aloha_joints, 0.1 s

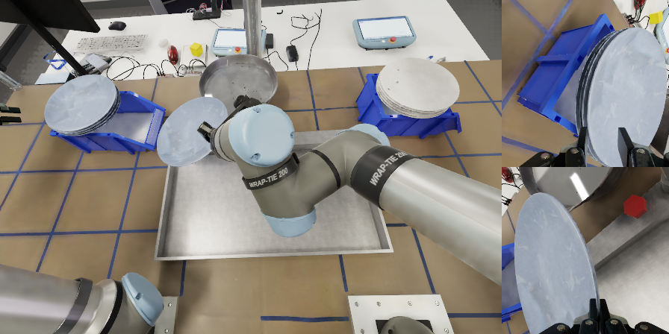R joints 120 -77 108 -158 -83 67, 500 102 235, 45 39 -80, -43 -69 -58, 5. L joints -36 -120 -72 -94 48 24, 626 714 249, 44 -55 -71, 42 -57 70, 31. Camera 227 -10 687, 41 4 -91, -2 -100 -6
[-0.622, -2.086, -1.248, -1.636, 0.829, 0.417, 0.35, 2.089, -1.343, 1.888, -2.758, -1.455, 1.167, 0.05]

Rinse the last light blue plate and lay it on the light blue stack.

[-0.622, -2.086, -1.248, -1.636, 0.829, 0.417, 0.36, 1.985, -1.217, 1.596, -2.484, -1.462, 1.195, 0.00]
